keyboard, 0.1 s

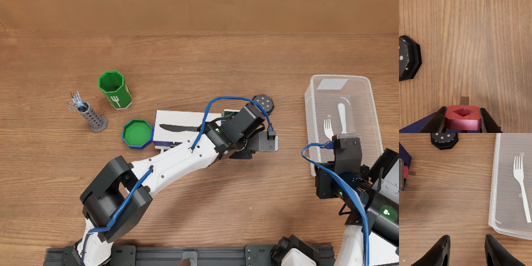R 285 648 158, -5 82 57, 100 0 9, 30. L 140 781 271, 46 83 30, -1 34 -94, 26. Camera 861, -1 94 35, 100 1 0

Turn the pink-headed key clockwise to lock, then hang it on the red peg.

L> x6
